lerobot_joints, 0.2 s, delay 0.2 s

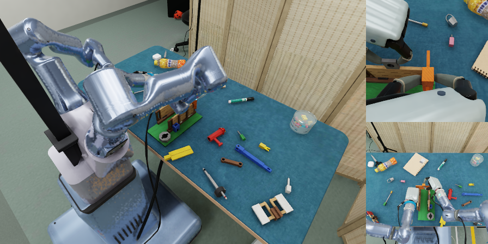R joints 79 -89 5 -90 -13 59 3, 466 12 142, -3 77 -64, 100 4 -1, 17, tips -6 77 132, -4 118 139, -12 86 85, -30 85 81, -49 91 78. L joints -56 -110 -36 -109 11 92 86, 387 58 111, 0 -16 -99, 100 0 0, 30, tips -8 69 134, -6 122 142, 5 86 86, 23 87 81, 41 93 79. Camera -130 -521 780, 49 47 -73, 68 -73 0
{"right_j1.pos": 78.8, "right_j2.pos": -88.9, "right_j3.pos": 4.8, "right_j4.pos": -90.0, "right_j5.pos": -12.8, "right_j6.pos": 59.3, "right_j7.pos": 2.7, "right_grip.pos": 17, "right_thumb_x.pos": -5.7, "right_thumb_y.pos": 77.2, "right_thumb_z.pos": 131.6, "right_index_x.pos": -4.0, "right_index_y.pos": 118.2, "right_index_z.pos": 138.9, "right_middle_x.pos": -12.1, "right_middle_y.pos": 86.0, "right_middle_z.pos": 85.1, "right_ring_x.pos": -30.1, "right_ring_y.pos": 85.5, "right_ring_z.pos": 80.6, "right_little_x.pos": -49.2, "right_little_y.pos": 91.0, "right_little_z.pos": 77.9, "left_j1.pos": -56.2, "left_j2.pos": -109.9, "left_j3.pos": -36.1, "left_j4.pos": -108.6, "left_j5.pos": 11.5, "left_j6.pos": 91.7, "left_j7.pos": 85.8, "left_grip.pos": 30, "left_thumb_x.pos": -7.6, "left_thumb_y.pos": 68.7, "left_thumb_z.pos": 134.4, "left_index_x.pos": -6.1, "left_index_y.pos": 122.2, "left_index_z.pos": 141.9, "left_middle_x.pos": 4.7, "left_middle_y.pos": 86.0, "left_middle_z.pos": 85.6, "left_ring_x.pos": 22.6, "left_ring_y.pos": 87.0, "left_ring_z.pos": 81.0, "left_little_x.pos": 41.2, "left_little_y.pos": 93.4, "left_little_z.pos": 78.5}

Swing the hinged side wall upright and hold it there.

{"right_j1.pos": 80.3, "right_j2.pos": -89.4, "right_j3.pos": 5.5, "right_j4.pos": -92.3, "right_j5.pos": -6.6, "right_j6.pos": 62.4, "right_j7.pos": 0.6, "right_grip.pos": 0, "right_thumb_x.pos": -5.7, "right_thumb_y.pos": 77.1, "right_thumb_z.pos": 131.6, "right_index_x.pos": -4.0, "right_index_y.pos": 118.3, "right_index_z.pos": 139.0, "right_middle_x.pos": -12.1, "right_middle_y.pos": 85.9, "right_middle_z.pos": 85.2, "right_ring_x.pos": -30.1, "right_ring_y.pos": 85.5, "right_ring_z.pos": 80.6, "right_little_x.pos": -49.2, "right_little_y.pos": 91.0, "right_little_z.pos": 77.9, "left_j1.pos": -56.2, "left_j2.pos": -109.9, "left_j3.pos": -36.1, "left_j4.pos": -108.6, "left_j5.pos": 11.5, "left_j6.pos": 91.7, "left_j7.pos": 85.8, "left_grip.pos": 0, "left_thumb_x.pos": -7.8, "left_thumb_y.pos": 68.3, "left_thumb_z.pos": 134.5, "left_index_x.pos": -6.1, "left_index_y.pos": 121.5, "left_index_z.pos": 141.7, "left_middle_x.pos": 4.7, "left_middle_y.pos": 86.0, "left_middle_z.pos": 85.6, "left_ring_x.pos": 22.6, "left_ring_y.pos": 87.0, "left_ring_z.pos": 81.1, "left_little_x.pos": 41.2, "left_little_y.pos": 93.4, "left_little_z.pos": 78.5}
